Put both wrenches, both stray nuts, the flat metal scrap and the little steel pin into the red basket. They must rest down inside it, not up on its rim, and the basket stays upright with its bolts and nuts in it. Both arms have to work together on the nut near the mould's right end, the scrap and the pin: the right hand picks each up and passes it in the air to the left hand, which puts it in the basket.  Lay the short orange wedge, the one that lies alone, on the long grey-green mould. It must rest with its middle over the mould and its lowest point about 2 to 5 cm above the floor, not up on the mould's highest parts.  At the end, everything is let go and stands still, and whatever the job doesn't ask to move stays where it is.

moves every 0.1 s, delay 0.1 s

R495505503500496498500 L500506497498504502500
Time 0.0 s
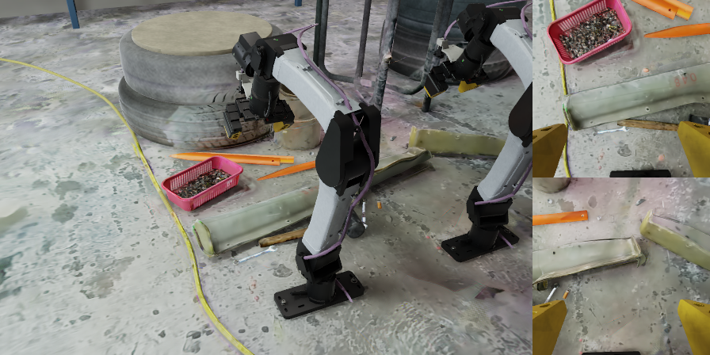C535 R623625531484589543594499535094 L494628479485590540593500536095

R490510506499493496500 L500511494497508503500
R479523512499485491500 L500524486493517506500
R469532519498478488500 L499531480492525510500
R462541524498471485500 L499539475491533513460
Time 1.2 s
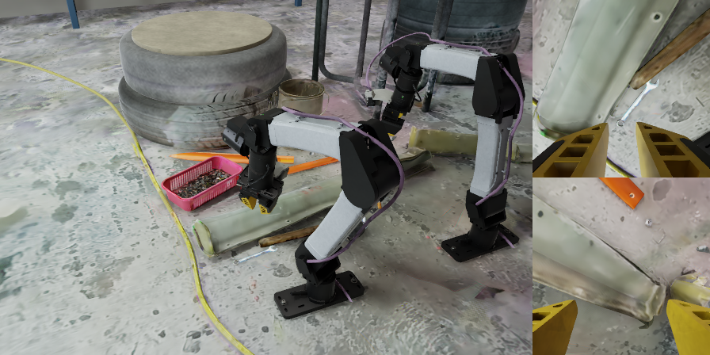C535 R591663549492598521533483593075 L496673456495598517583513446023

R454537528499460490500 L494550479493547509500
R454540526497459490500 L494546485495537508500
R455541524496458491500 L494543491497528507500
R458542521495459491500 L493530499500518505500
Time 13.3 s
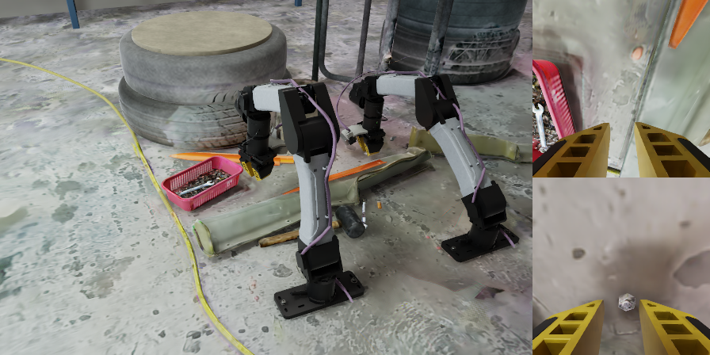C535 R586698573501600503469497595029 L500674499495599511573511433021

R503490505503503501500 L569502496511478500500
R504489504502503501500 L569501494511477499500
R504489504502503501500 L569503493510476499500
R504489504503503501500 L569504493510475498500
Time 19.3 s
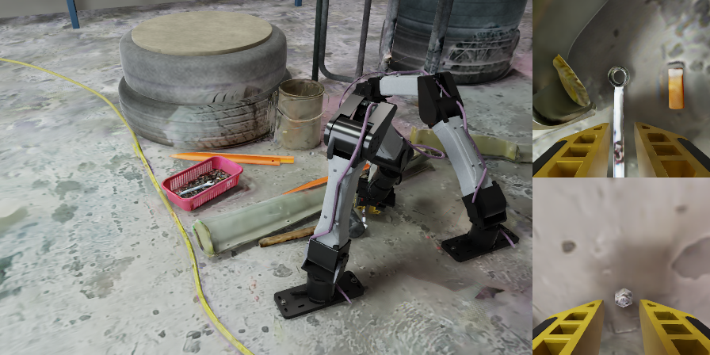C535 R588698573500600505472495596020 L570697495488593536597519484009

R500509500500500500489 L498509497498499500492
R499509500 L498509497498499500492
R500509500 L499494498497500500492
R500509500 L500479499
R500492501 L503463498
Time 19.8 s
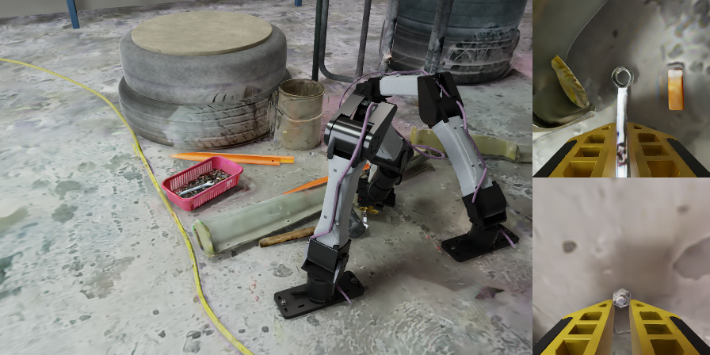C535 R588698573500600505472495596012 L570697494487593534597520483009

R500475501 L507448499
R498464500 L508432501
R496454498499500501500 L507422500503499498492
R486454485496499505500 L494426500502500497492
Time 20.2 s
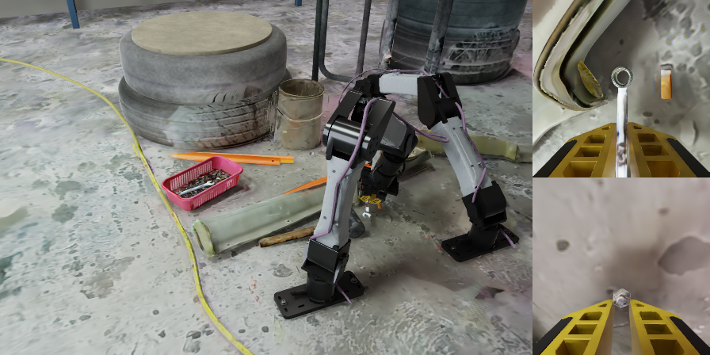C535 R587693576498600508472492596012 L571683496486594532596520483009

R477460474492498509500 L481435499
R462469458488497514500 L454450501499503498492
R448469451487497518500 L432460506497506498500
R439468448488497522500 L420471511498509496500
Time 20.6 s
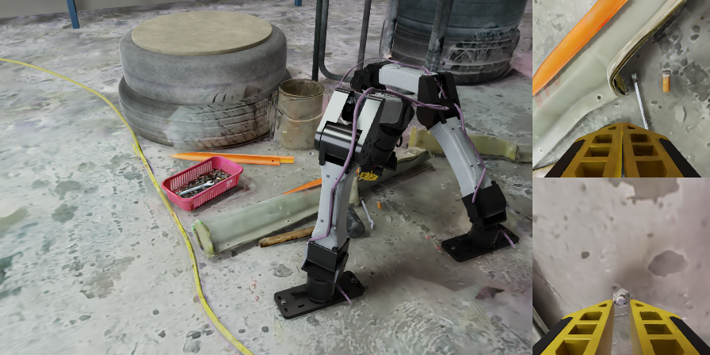C535 R579688570490599500469497595012 L560669498488594531597518484000

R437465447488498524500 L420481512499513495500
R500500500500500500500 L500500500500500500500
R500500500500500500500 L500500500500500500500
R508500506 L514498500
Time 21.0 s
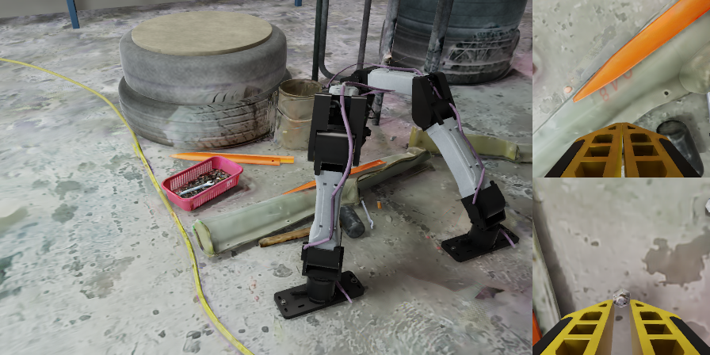C535 R569689561482598492466502594012 L548668499489595528597517480000

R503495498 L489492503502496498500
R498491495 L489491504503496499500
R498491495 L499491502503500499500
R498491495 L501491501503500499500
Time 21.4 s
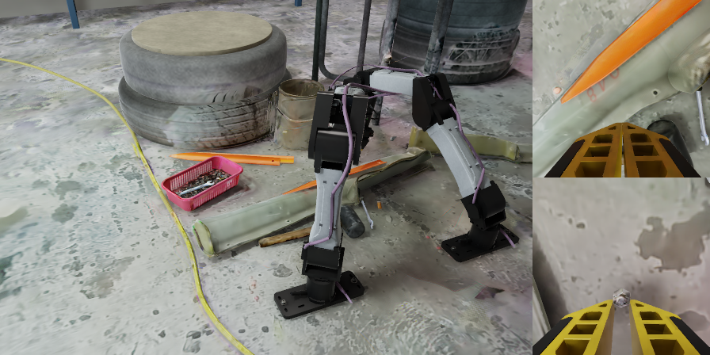C535 R571691563482598492468502595012 L543668500488596527598516485000

R498491495 L502491501503500499500
R498491495 L508492497504499499520
R499491495 L514492493504497498520
R500491496 L528500485505494498515
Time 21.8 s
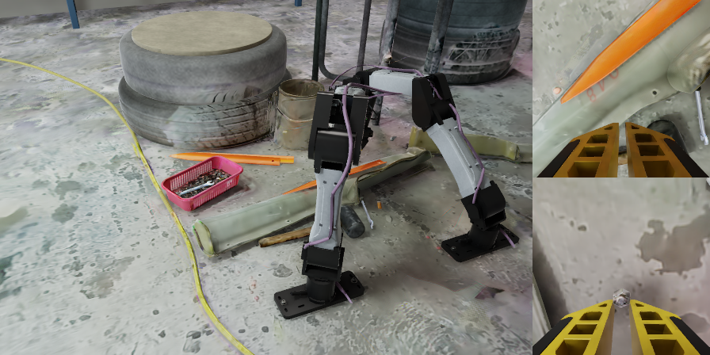C535 R570691562482598491467503594012 L545667500489595528598515485020

R501491498 L536508479505490497500
R500492500 L542519476505487497500
R500492501 L544524480507483496500
R500492501 L542528492508481496500
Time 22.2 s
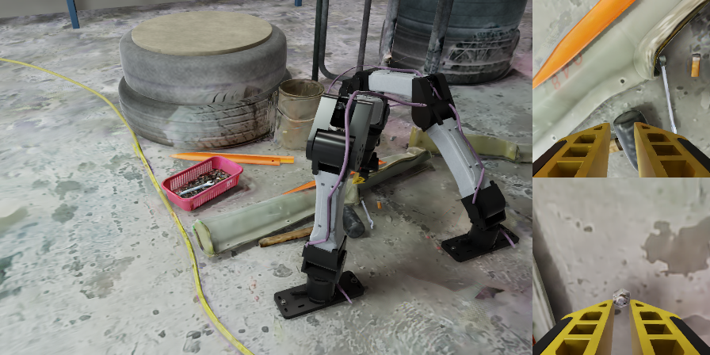C535 R570691561483598490467504594012 L559673490489595528598514489020

R499492502 L541531503509480495500
R499494502 L529537512508482496500
R499498501 L518540514506486497500
L507531512506490498500
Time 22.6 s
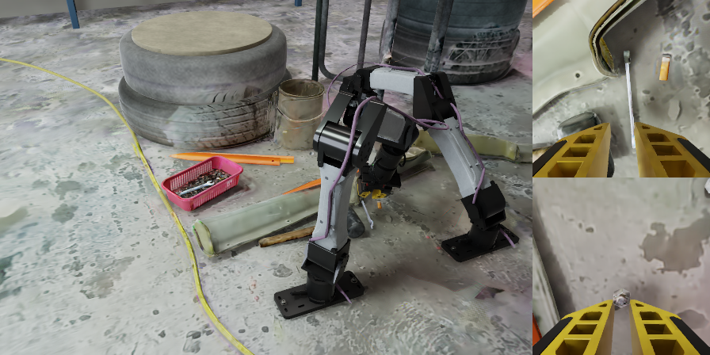C535 R570688561482598491467502594012 L570684489488594531599512502020

L504520511505493499500
L502509509505495499500
L501505508504497500500
L499504504503498501500
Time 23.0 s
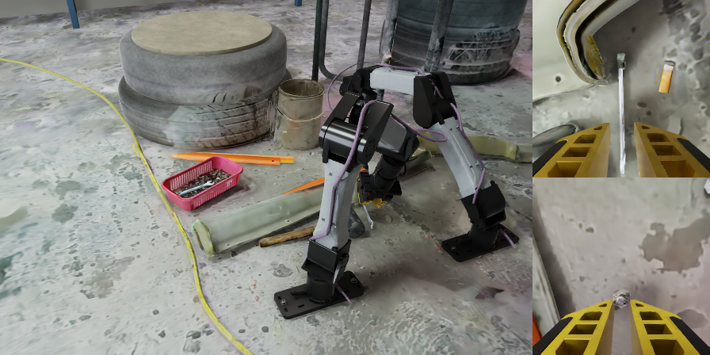C535 R570688561482598491467502594012 L571688491489594533599509506020

L498504502502498502500
L497504501501498502500
L498504501
L498504501
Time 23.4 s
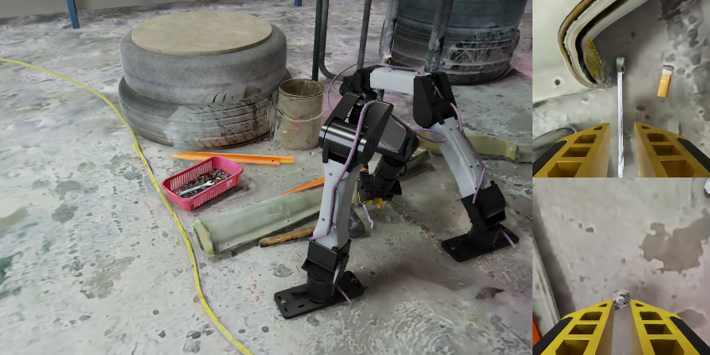C535 R570688561482598491467502594012 L571689492489593534599509508020

L498503500
hold
hold
hold
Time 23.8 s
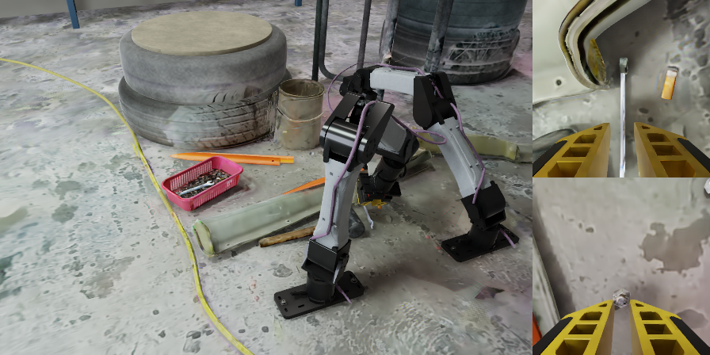C535 R570688561482598491467502594012 L571689492487593534599511508020

hold
L499506499499500500500
L498512498497500500500
L498518498
L498521499
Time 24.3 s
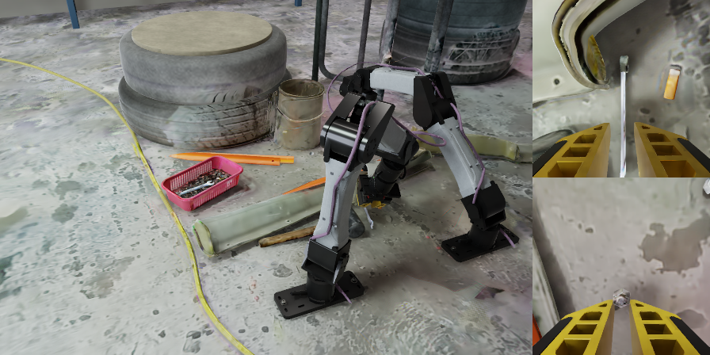C535 R570688561482598491467502594012 L570692491486593533599512508020

L500518500
L502515501
L504509503500501498492
L503505503500501498492
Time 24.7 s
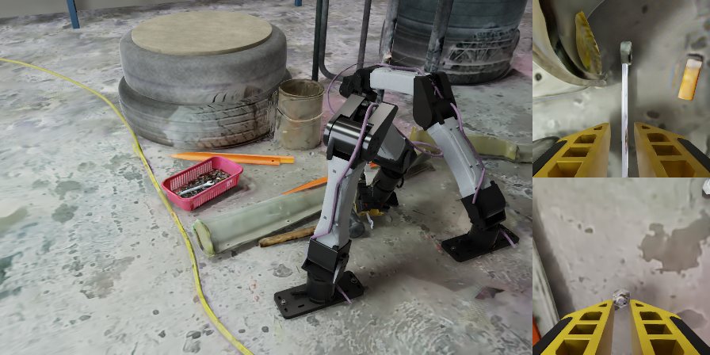C535 R570688561482598491467502594012 L570697491485593532599513508017

L502503502499501498483
L501502500499501499488
hold
L500501499
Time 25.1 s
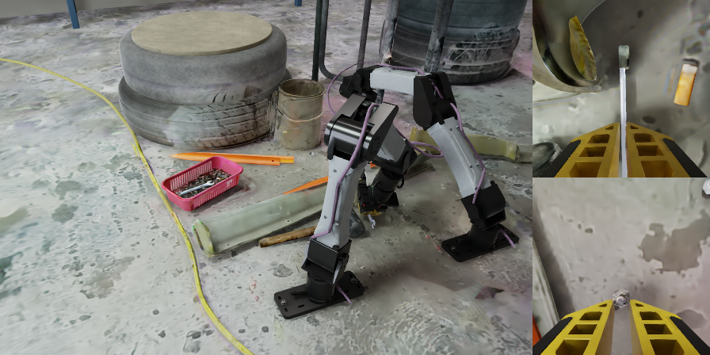C535 R570688561482598491467502594012 L570698491486593533599512508004

L501489497
L503478494
L506461492
L508444493
L508429496
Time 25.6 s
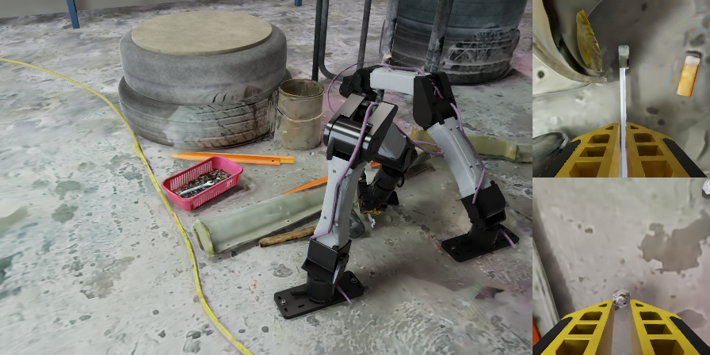C535 R570688561482598491467502594012 L571692490485594531599514507004

L504424497
L482433498499501499497
L463444499497504500497
R495498496499500502500 L438461502496508500497
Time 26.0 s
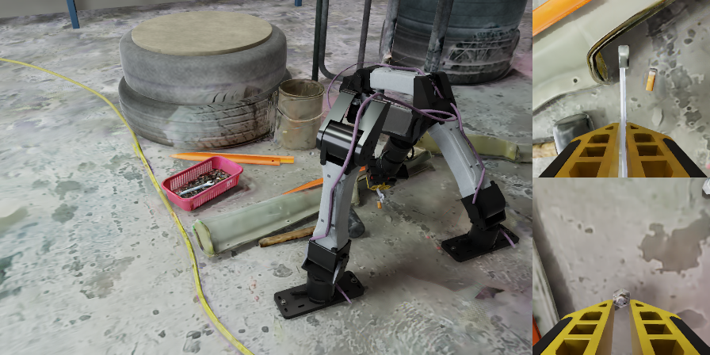C535 R570688561482598491467502594012 L570673492489594533599510506004

R489496492498500504500 L423470508496512499497
R476491483496499509500 L419480511498517498497
R465486475495499514500 L422490511498521498497
R454481466493498518500 L426495512498524498497
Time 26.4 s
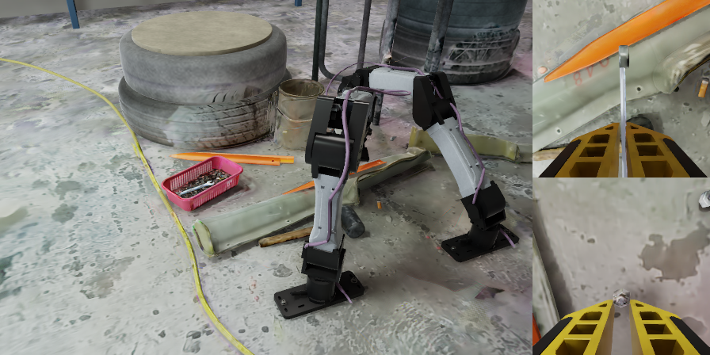C535 R565688559476596488466503594012 L541667496490595528600509504004

R448474461493498521500 L430493517500526496497
R443466462494499525500 L430492521503527496497
R441462462495500526500 L430492526504527496497
R442462464495500527500 L430492528505527496497
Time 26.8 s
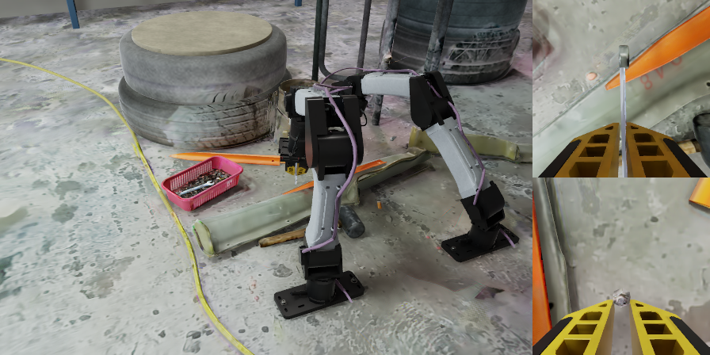C535 R550686546460589479464506593012 L513669499498597524599505490004

R443464467495501526500 L430492529506527496497
R452468473495501523500 L430495526506526496497
R460470479496501520500 L430497524505525496497
R472473487498501516500 L431503522505524496497
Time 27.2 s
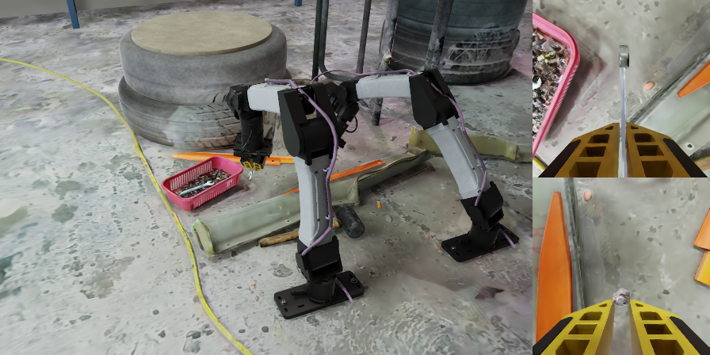C535 R535682536444578473463506593012 L486671507505597526596502473005

R482475493500501512500 L431507521505523495497
R490477497501501509500 L436511517505522495497
R494479498502500507500 L440513515504521494497
R497481497502500505500 L462519510503517494497
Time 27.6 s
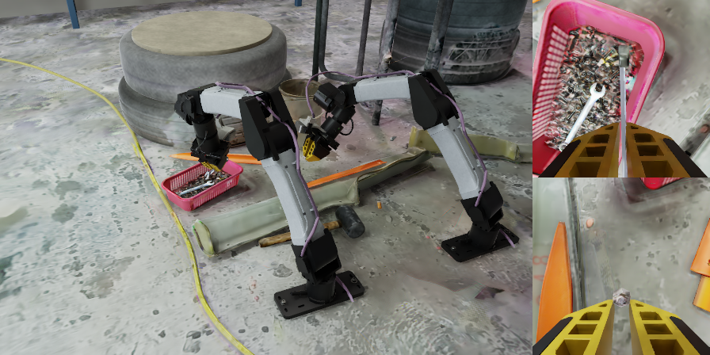C535 R531680535439574472464505593012 L459677515511596527591501458005

R498482497502500504500 L481525506503514494497
R499483496502500504500 L503525499501510493497
R499483496502499504500 L507519501503506495497
R498484497502499504500 L508513504504504496497
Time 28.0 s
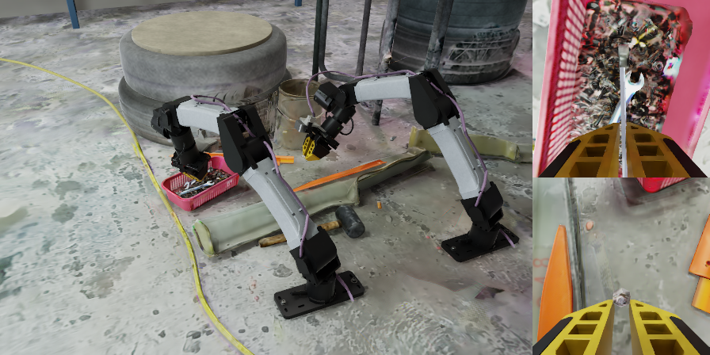C535 R531678534438573473464504593012 L452687514516596524586498449004

R497489499501499503500 L506510505504503497497
R499497499 L503499508506502499497
L503495508506502499497
R500503500 L504494507505501498497
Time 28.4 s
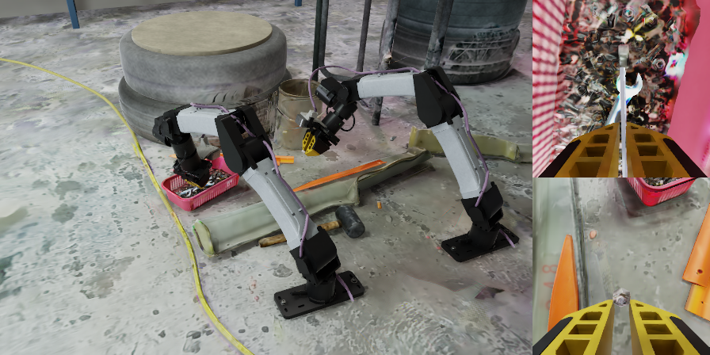C535 R530675534436572473463502593012 L453692514517596524586497448004

R500503500 L505490506504501498497
R500503500 L505490506504501498497
R500503500 L504490506505501498497
R500503500 L503490505504501498497
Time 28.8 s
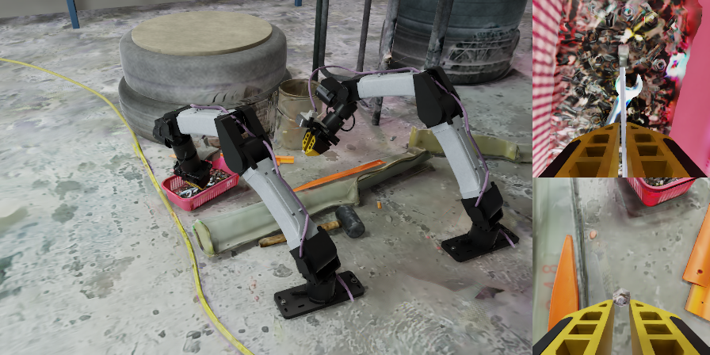C535 R530675534436572473463502593012 L453692514518595525585497448004

R500502500 L502491504503501499497
R500502500 L501491503
R500502501 L500493502
R500502500 L500494501
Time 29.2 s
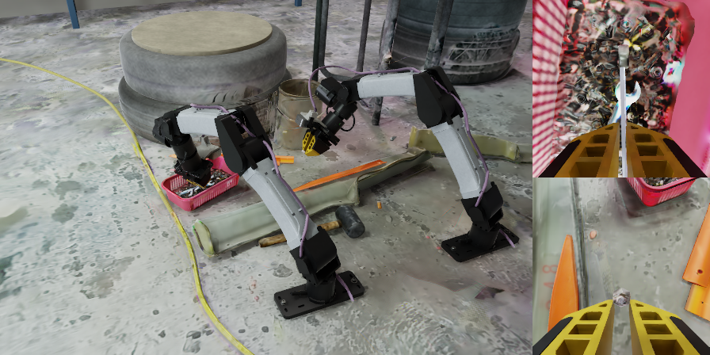C535 R530675534436572473463502593012 L454691516520594527585497447004

R500502500 L500496500
R500502500 L500497499
R500502500 L499498499
R500502500
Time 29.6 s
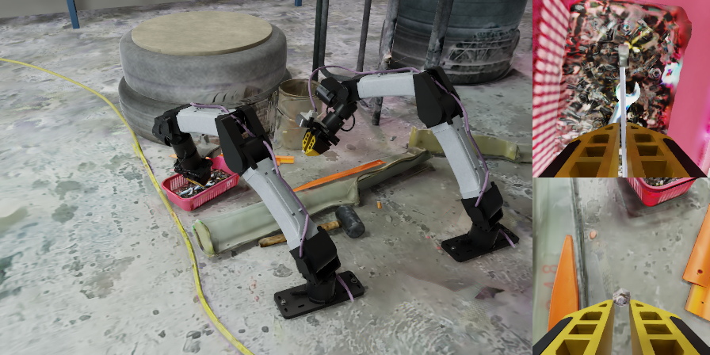C535 R530675534436572473463502593012 L454690516520594527585497447004

R500502501
R500502500
R500502500
R500502500
R500502500
R500502500
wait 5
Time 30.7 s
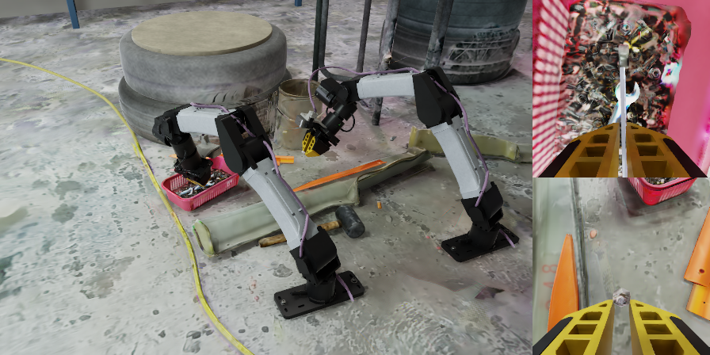C535 R530675534436572473463503593012 L454690516520594527585497447004

hold
hold
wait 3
L500500500500500500515
L500500500500500500515
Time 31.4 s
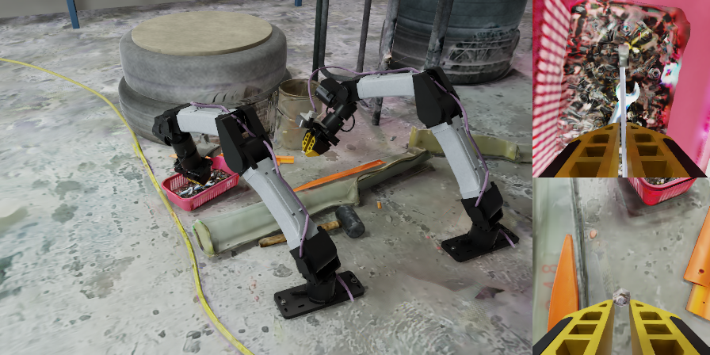C535 R530675534436572473463502593012 L454690516520594527585497447006

L500490500500500500512
L500480500
L505466501501497499500
L511459500500495497500
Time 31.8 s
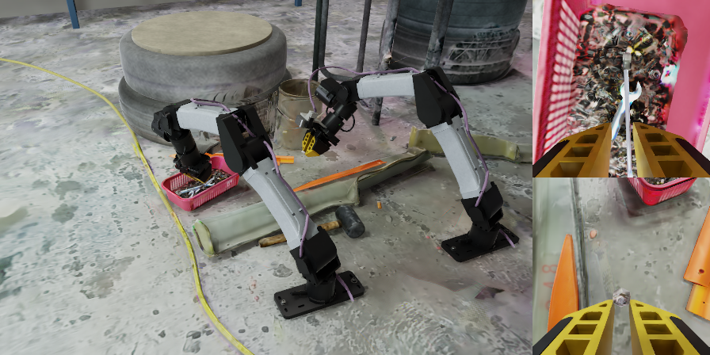C535 R530675534436572473463502593012 L453684517517594530585501447018

L531460501501487490500
L546462505504480485500
L563473510506474478500
L568483517508470475500
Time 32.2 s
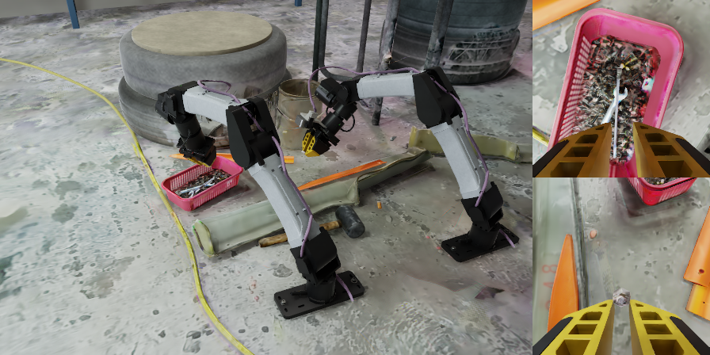C535 R530675534436572473463502593012 L463670516520592534591495460018

L565495524509467473506
L562502527510466472506
L559505529510466471500
L558502530510467471500
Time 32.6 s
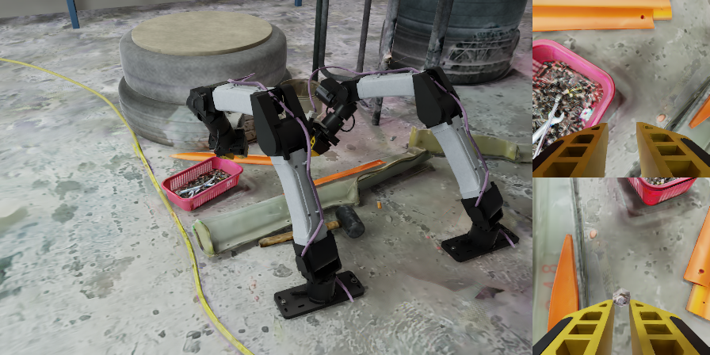C535 R530675534436572473463502593012 L486669519529584546596474487024

L557499532511468470500
L557497532511468469500
L557495531510470467500
L556492531509471467500
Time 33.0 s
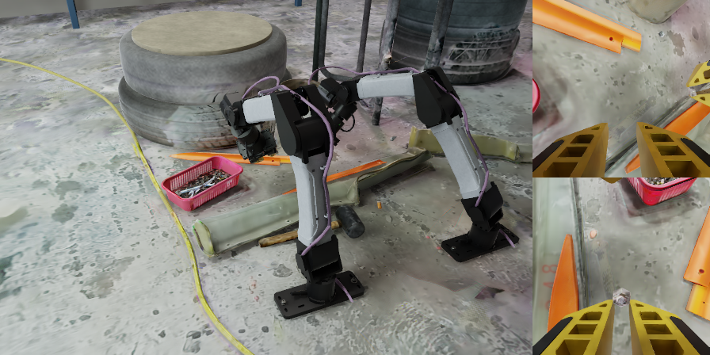C535 R530675534436572473463502593012 L509670524534571561584447514024

L546489529509475470500
L537487526508479473500
L521488521507484480500
L511491517505489486500
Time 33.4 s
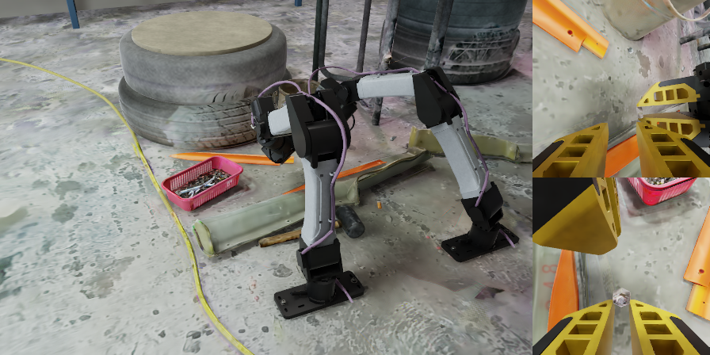C535 R530675534436572473463502593012 L521668529537561570567430525024

L504496512504493491500
L502500508503496495500
L502503504502498497500
L502505503
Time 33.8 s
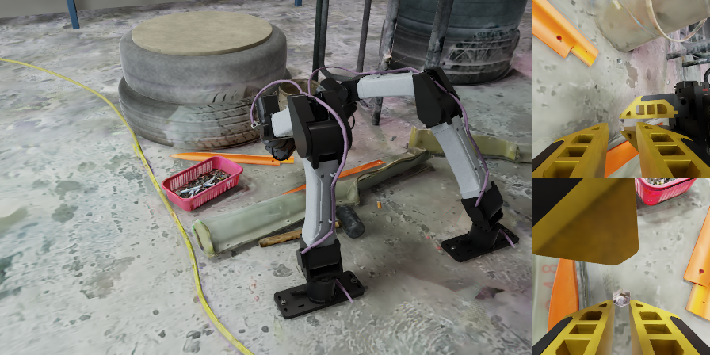C535 R530675534436572473463502593012 L521666531537557574561426527024

L502505502
L502505502
L502505502
L502504502
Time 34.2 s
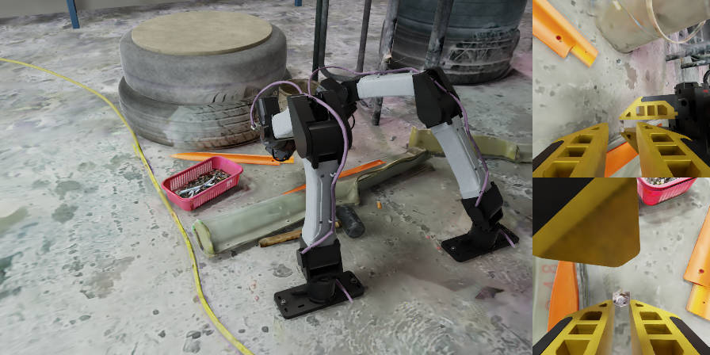C535 R530675534436572473463502593012 L522666531536556574561425527024

L501503501
L500504500
L500504500
L500504500
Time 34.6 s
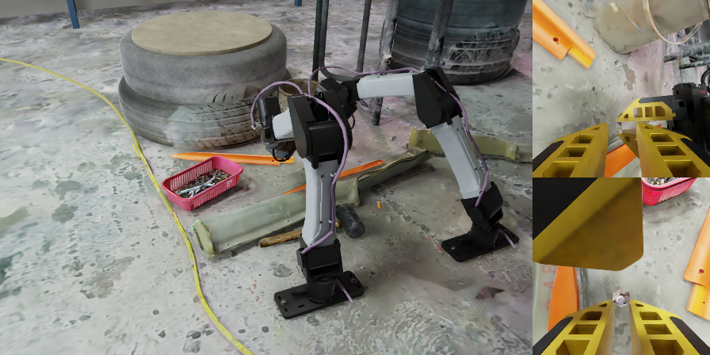C535 R530675534436572473463502593012 L522666532537555575561425525024

L500504500
L500504500
L500504500
L500504500
L500502500
hold
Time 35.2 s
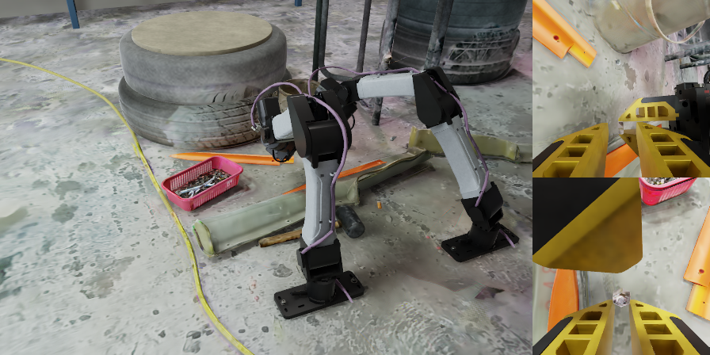C535 R530675534436572473463502593012 L522667532537555575560425526024

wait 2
L503503500499500500491
L505506501499500500491
L507508502500500500495
L507510503
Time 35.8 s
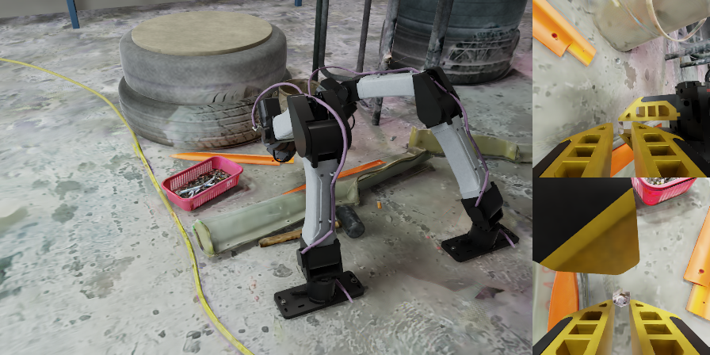C535 R530675534436572473463502593012 L523668532538556574560425526015

L506510503
L504508505
L503506505
L502505505501497501500
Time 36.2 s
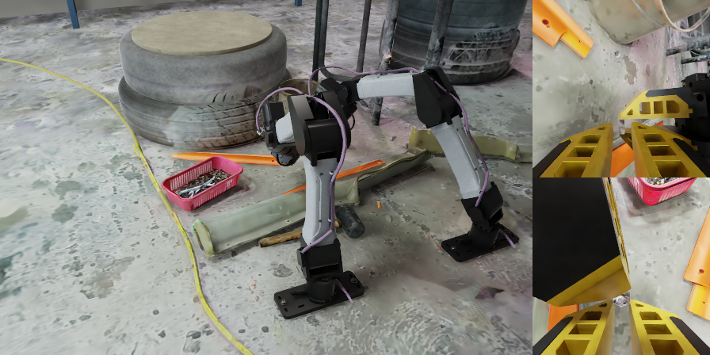C535 R530675534436572473463502593012 L526671532539556573560424525015

L501505504501497501500
L500505504500497501500
L498504503500497502500
L498503502
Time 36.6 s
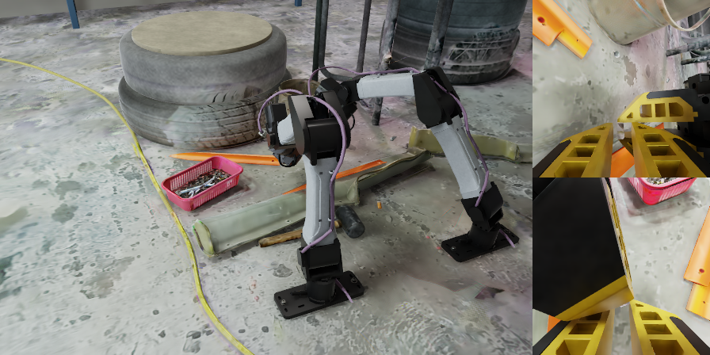C535 R530675534436572473463502593012 L527672533538555574560424526015

L499502501
L499502501
L499502501
L499502500
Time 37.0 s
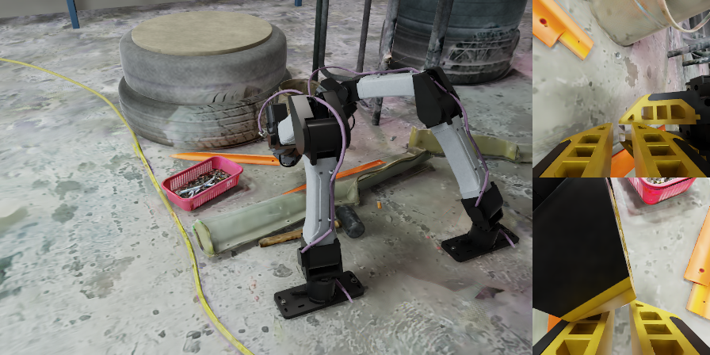C535 R530675534436572473463502593012 L527672534537556574560425526015

hold
hold
hold
hold
